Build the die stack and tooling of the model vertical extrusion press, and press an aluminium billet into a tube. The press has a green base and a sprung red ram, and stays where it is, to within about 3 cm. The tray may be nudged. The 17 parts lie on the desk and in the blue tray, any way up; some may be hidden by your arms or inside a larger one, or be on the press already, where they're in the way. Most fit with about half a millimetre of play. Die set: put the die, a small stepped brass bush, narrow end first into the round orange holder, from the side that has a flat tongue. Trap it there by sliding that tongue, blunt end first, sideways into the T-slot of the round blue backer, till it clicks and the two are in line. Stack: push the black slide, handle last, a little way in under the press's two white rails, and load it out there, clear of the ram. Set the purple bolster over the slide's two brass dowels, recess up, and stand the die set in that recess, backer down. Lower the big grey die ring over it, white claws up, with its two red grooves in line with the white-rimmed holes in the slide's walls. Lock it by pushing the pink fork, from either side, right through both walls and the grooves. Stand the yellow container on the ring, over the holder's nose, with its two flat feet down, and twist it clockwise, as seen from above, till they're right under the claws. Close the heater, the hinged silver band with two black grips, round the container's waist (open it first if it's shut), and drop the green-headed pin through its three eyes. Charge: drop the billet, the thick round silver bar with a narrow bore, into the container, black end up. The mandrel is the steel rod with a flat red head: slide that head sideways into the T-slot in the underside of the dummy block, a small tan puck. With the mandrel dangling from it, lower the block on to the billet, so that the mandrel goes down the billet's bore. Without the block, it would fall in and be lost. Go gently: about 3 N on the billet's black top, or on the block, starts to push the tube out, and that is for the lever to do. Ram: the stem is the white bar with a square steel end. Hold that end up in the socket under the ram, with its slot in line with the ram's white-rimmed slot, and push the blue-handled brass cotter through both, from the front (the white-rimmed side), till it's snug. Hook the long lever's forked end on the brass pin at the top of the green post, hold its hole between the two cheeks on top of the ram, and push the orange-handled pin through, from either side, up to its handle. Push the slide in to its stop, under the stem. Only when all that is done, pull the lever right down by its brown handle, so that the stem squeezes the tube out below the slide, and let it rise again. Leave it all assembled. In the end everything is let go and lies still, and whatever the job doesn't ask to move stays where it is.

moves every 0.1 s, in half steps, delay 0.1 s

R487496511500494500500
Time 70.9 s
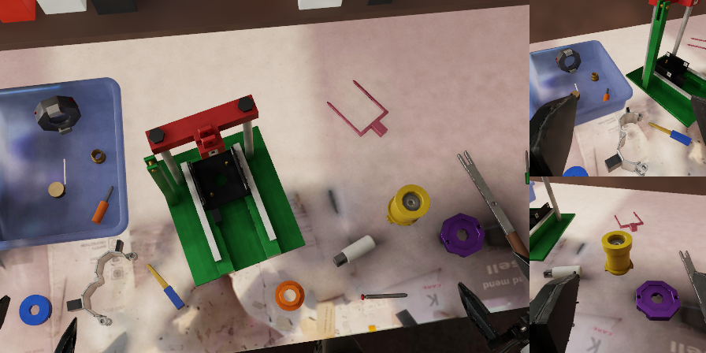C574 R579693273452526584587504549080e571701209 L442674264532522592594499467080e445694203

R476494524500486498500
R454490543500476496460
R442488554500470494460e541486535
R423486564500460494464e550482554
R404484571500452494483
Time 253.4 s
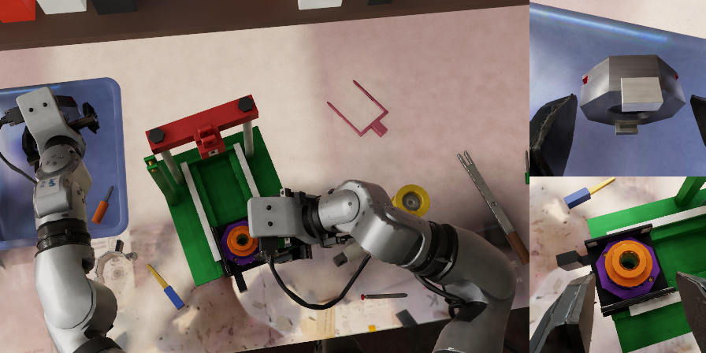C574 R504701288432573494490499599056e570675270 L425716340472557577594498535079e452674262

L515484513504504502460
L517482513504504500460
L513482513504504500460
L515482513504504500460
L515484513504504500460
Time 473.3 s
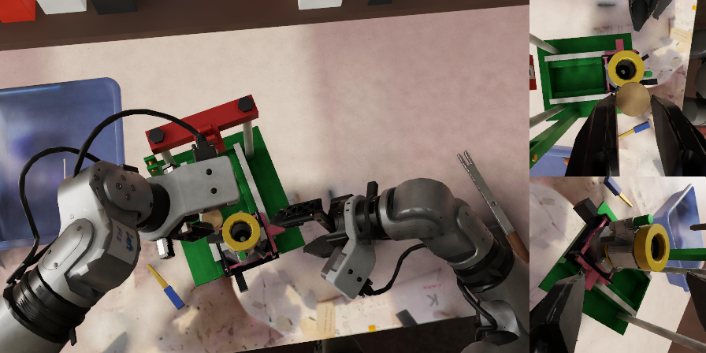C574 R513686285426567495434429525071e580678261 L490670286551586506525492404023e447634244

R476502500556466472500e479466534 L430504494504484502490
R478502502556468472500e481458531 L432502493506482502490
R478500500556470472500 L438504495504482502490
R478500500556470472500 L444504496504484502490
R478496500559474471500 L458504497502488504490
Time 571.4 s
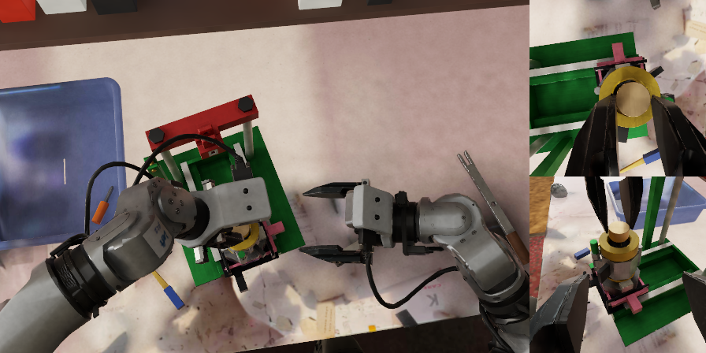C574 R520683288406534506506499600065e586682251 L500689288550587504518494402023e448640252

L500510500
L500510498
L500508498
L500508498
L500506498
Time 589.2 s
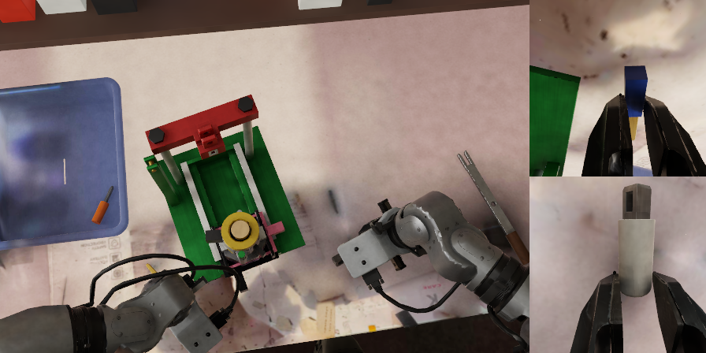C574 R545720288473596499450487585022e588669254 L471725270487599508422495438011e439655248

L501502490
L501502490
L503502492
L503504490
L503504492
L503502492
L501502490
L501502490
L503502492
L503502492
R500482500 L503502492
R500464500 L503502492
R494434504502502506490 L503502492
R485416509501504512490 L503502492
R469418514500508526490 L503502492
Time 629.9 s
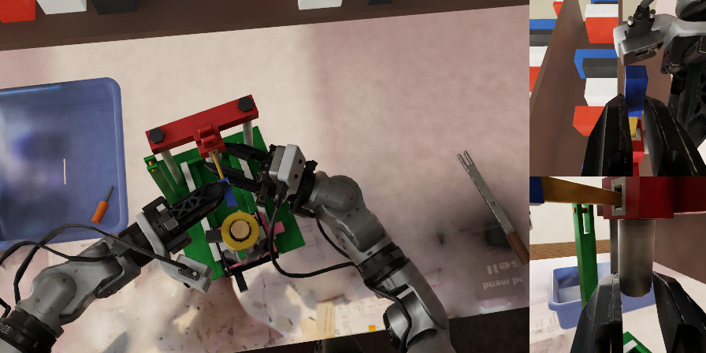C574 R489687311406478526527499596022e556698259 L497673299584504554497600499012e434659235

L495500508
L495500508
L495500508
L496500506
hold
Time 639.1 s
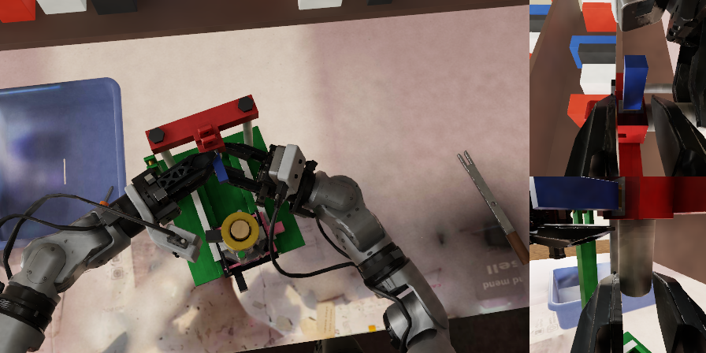C574 R489687312406478527527499596022e556698259 L494674308584504555497600498023e435661241

L507500493
L504500494
L504500496
L504500496
L504500496
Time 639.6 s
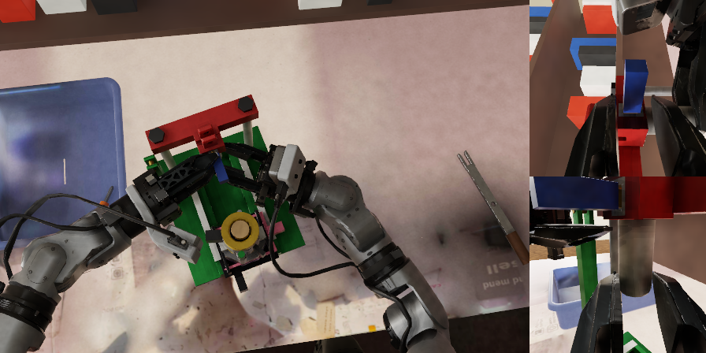C574 R489687312406478527527499596022e556698259 L494674307584504554497600497023e435661241

L502500496
L502500496
L502500496
L502500496
L502500496
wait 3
R500500500500500500514 L496500496
R500500500500500500514 L493500493
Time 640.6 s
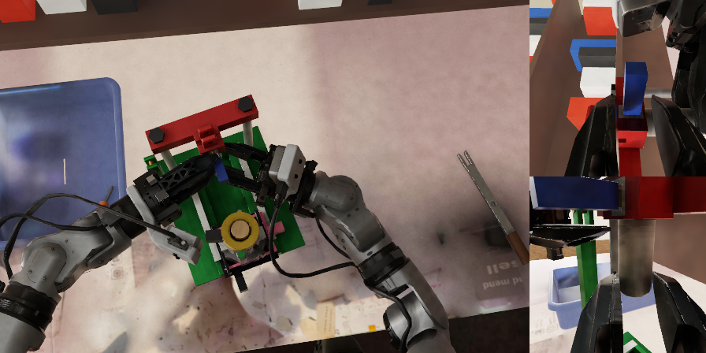C574 R489687311406478526527499596023e556698259 L494674307585504553497600497023e435661241

R500500500500500500512 L487500491
L485502491
L485504491
L487506491
L489508491
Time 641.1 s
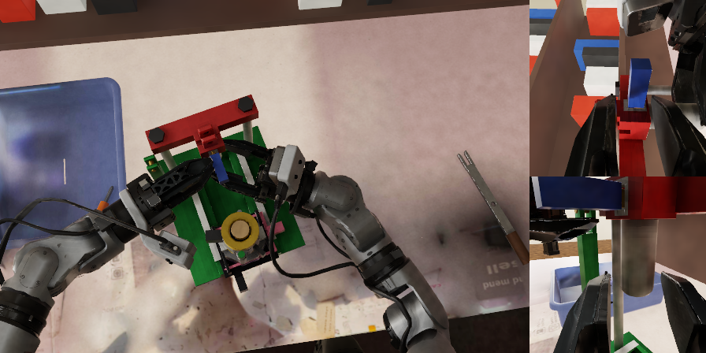C574 R489687311406478526527499596034e556698259 L492673305585503553498600498023e434660239

L490508495
L492508495
L490506495
L489506493
L489506493
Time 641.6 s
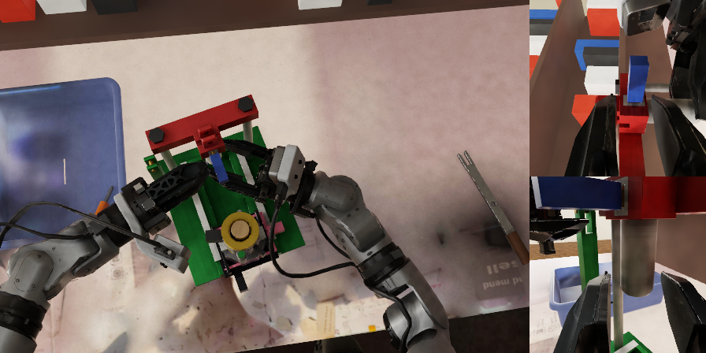C574 R489687311406478526527499596034e556698259 L491673304585503553498600498023e434660238

L489508493
L489508493
L489508493
L489506493
L489506493
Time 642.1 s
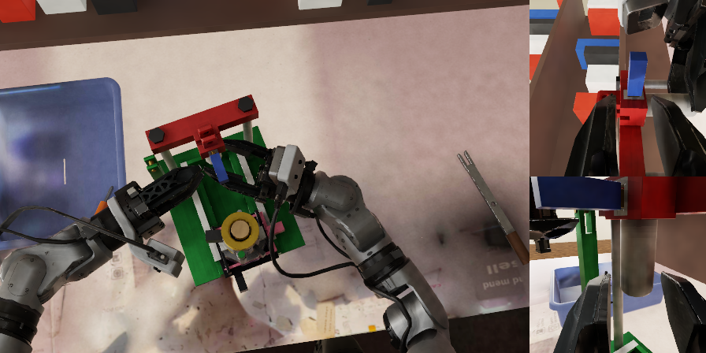C574 R489687311406478526527499596034e556698259 L489673302585503553498600498023e434659236

L489508493
L490508495
L492508497
L494508500
L496508500
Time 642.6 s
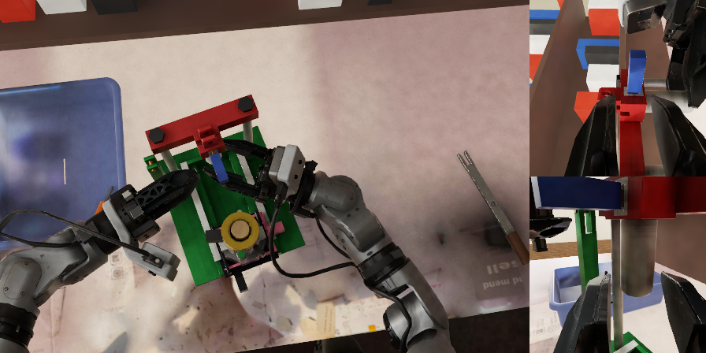C574 R489687311406478526527499596034e556698259 L488672302585503552498600498023e434659236

L496508500
L496508500
L496508500
L496508500
L496508500
L496508500
L498506500
L498504500
L498504500
L498504500
L498504500
L498504500
L498504500
L498504500
L498504500
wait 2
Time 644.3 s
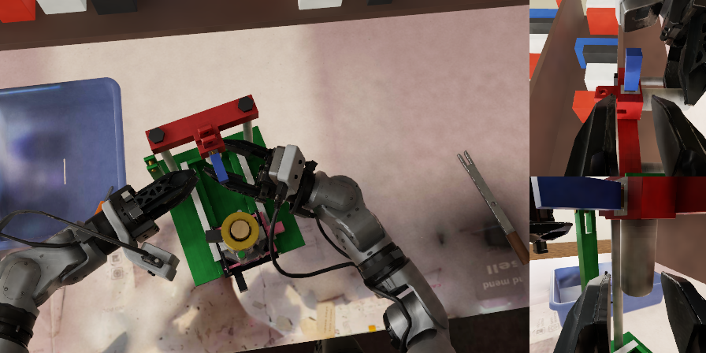C574 R489687311406478526527499596034e557698259 L487673302585503553498600497023e434659236

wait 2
R504500498
R510498497
R521496494
R529494490
R539488489
R543486487
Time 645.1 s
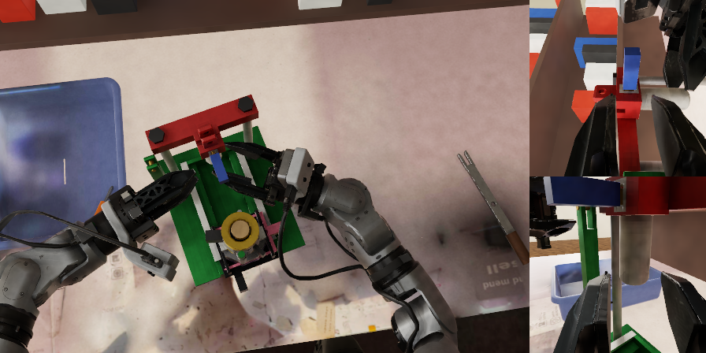C574 R494688310406480527528499596034e561698257 L487674302585504553497600497023e434659235

R543480485
R541474485
R555480486496502498506
R569490487493504493506
R589510489487508485500
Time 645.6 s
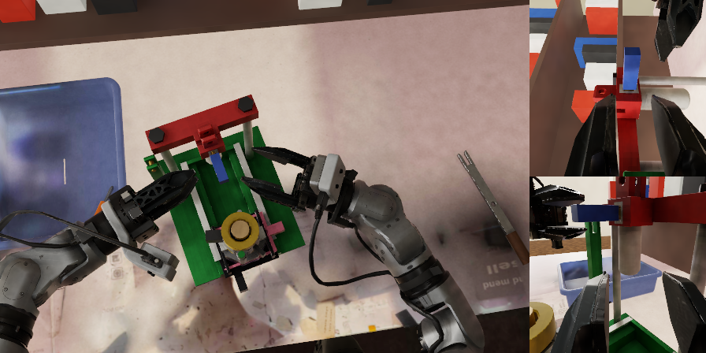C574 R505686307406483528529500596039e570697252 L487674302585504553497600497023e434659235

R599524490481510482500
R613542489478514476500
R617552487476518476500
R624556484476522476500e548476430
R626556482478526476500e540476429
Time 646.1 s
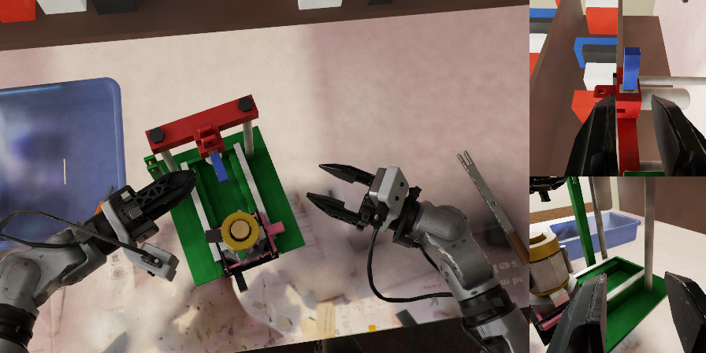C574 R530698303409508540540510591040e585690240 L487674302585504553497600497023e434659235

R630550480478528474500
R634548479480530470500
R636536475480532472500
R639530473480534472500
R645518473480536470500
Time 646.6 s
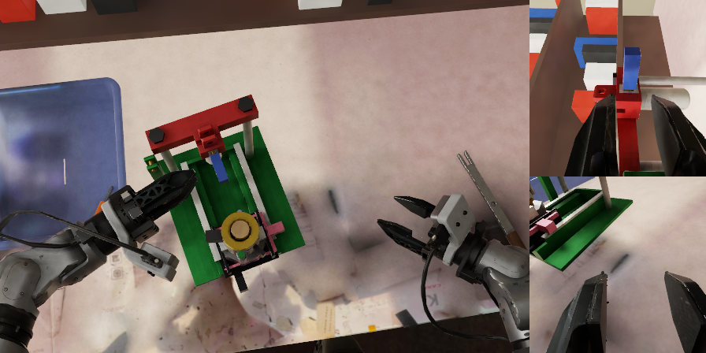C574 R558710295424536554562516577040e592682226 L487674302585504553497600497023e434659235

R647510472482536469500
R649498468483536467500e508450454
R647488468483536467500e505454462
R639480471483534467500
R629478470483532467500
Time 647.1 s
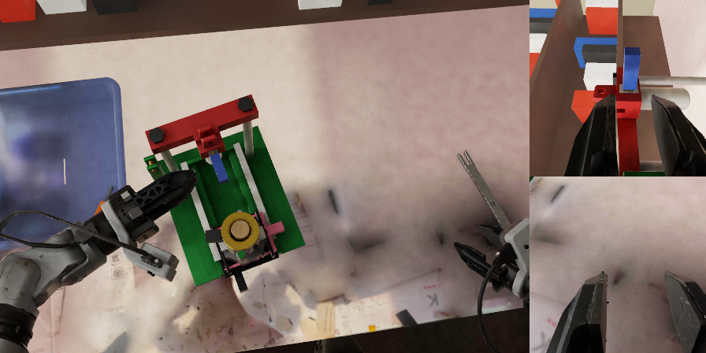C574 R586712286449561561582511557040e594671217 L487674302585504553497600497024e434659235

R608478479486526471500
R594486483488522475500
R567502495491516481500
R548518500493514487500
R528530504497510492500
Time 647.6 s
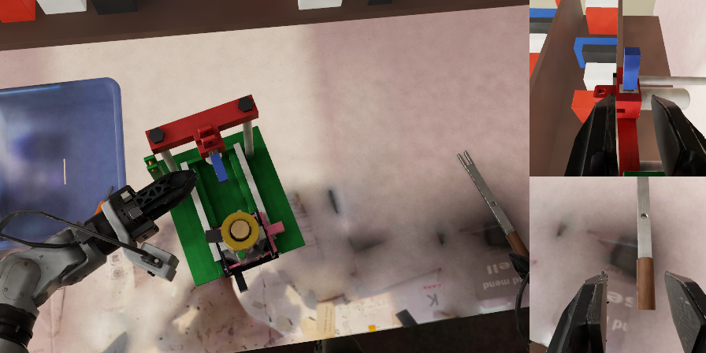C574 R601711283467572561589502546040e595665216 L487674302585504553497600497024e434659235

R518532505496506494500
R514522501498504496500
R516510495
R516502495
R516498497
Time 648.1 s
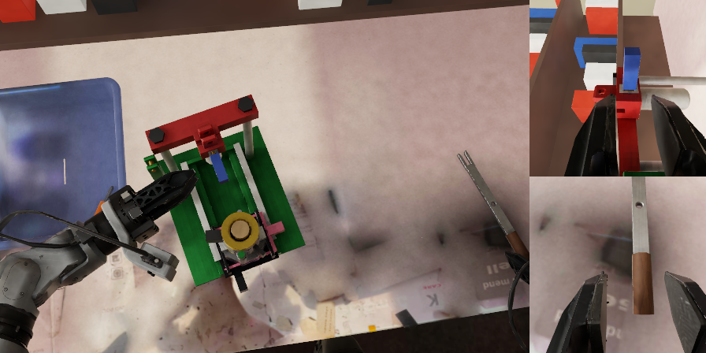C574 R601715284468573561589502545040e595667217 L487674302585504553497600497024e434659235

R516498497
R516496497
R514496497
R514496497
R516496497
R516496497
R516496497
R516496497
R516496497
R516502501
R512506505
R506510506
R504512504
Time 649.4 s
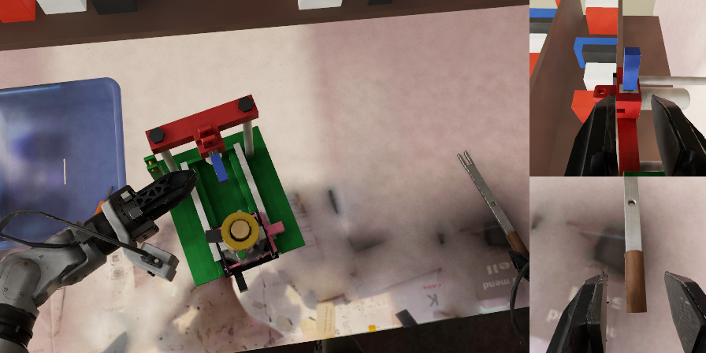C574 R602716285469573561590501543040e595668218 L487674302585504553497600497024e434659235

R504512504
R504512504
R504512504500500498500
R504510504
R504510504
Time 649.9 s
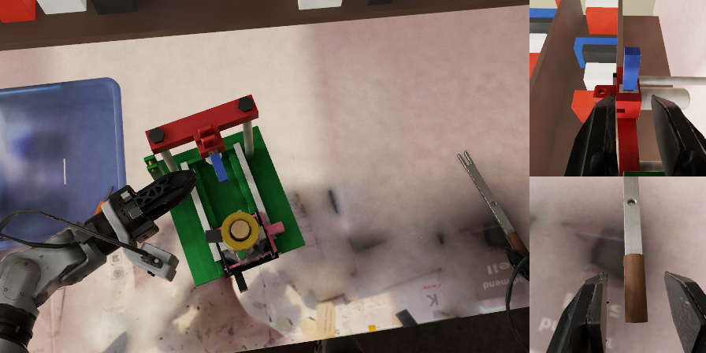C574 R602718286469573561590501544040e595669219 L487674302585504553497600497024e434659235

R504508502
R504510502
R504510502
R502510504
R502510504
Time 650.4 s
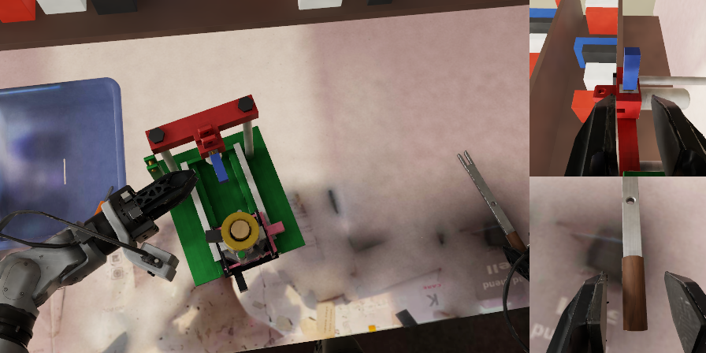C574 R602720287469573561590501544040e595671220 L487674302585504553497600497024e434659235

R502508504
R504506500
R504502500
R504500500
hold
